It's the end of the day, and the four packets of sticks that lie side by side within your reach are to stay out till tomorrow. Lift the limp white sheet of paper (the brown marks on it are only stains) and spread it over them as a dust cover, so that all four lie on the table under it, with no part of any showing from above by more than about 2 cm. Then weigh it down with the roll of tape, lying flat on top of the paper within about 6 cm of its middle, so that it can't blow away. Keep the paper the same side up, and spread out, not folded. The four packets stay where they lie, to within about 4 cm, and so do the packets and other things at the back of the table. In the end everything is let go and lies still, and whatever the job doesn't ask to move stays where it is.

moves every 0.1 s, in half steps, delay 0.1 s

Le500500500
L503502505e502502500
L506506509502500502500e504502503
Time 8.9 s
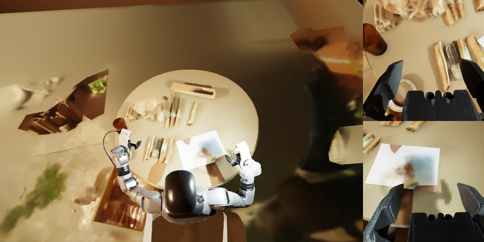C559 R565749351463561570590504544084e574746291 L427755373526560576596496471084e431742303

L511510515503500505500e505504503
L516508520505502507500e505506503
L522510523506502509500e507508506
L527512528508504510500e511510506
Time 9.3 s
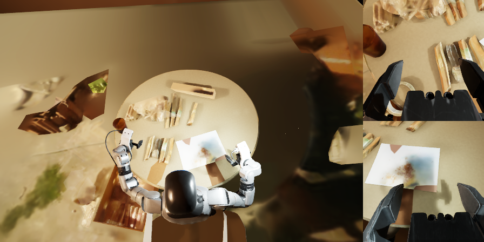C559 R565749351463561570590504544084e574746291 L429758376524560576596499471084e432743304

L532510531510504510500e511510508
L536512534510502510500e512510509
L542512535512500509500e514512509
L549510539515502507500e516512510
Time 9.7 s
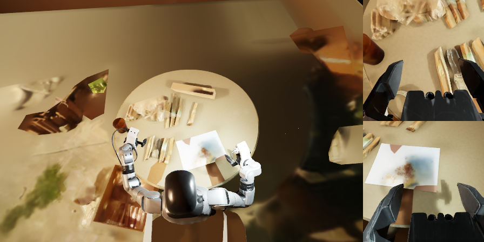C559 R565749351463561570590504544084e574746291 L435761381521557579595506471084e434745305

L553508538515500505500e516512510
L558508537515500505500e518512510
L562504535518498504500e520514510
L566500534518496502500e520514510
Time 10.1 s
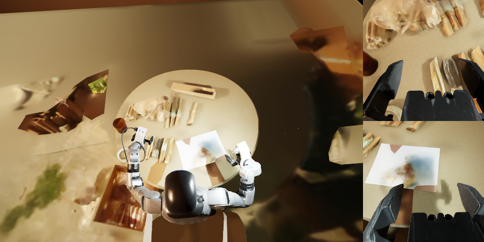C559 R565749351463561570590504544084e574746291 L444764387518552584595511472084e438748307

L569500531519494498500e522512511
L570502527517492495500e523512509
L573498523516492493500e525514509
L572500515514490491500e527514510
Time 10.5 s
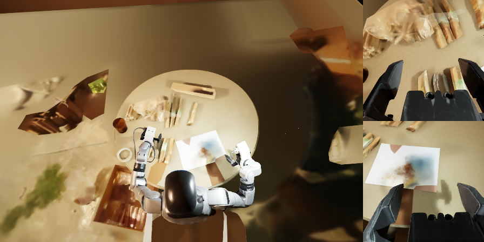C559 R565749351463561570590504544084e574746291 L454766392515545588597512477084e441750308

L571498511513488488500e527512510
L570498506511484486500e525512509
L568506498505482487500e527510508
L565506493503482486500e527510508
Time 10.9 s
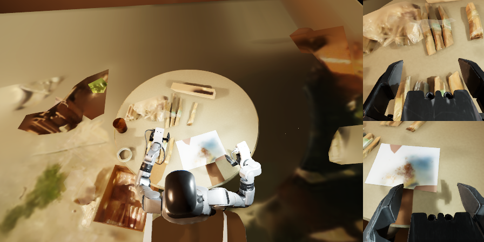C559 R565749351463561570590504544084e574746291 L466768393509540591599507487084e446752309

L562506488501482486500e527510508
L559510482497482485500e527510506
L554514476495480487500e527508506
L551516472492480488500e527508506
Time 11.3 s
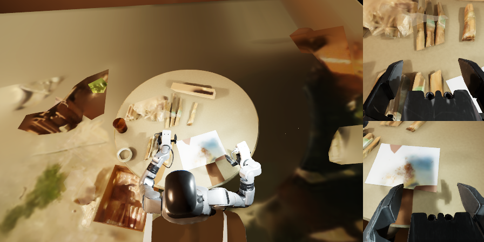C559 R565749351463561570590504544084e574746291 L476772389500542591600499501084e451755310

L548520467488480489500e525506505
L545520462486482491500e525506505
L541522460485482493500e524506503
L538522457483484494500e524506503
